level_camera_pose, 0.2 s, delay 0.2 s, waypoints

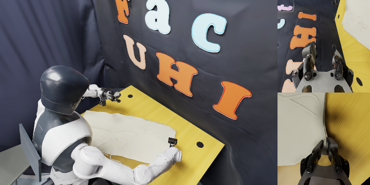R 259 1247 706, 14 86 50, 97 -1 -25, 9. L -171 953 1057, 93 8 -35, -8 100 2, 48. Camera 1264, 0 64 77, 100 1 0
R565812426514586550597499475009 L457738514593508465492600502048

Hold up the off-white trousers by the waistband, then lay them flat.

R565812426514586550597499475000 L457738514594508465492600502048
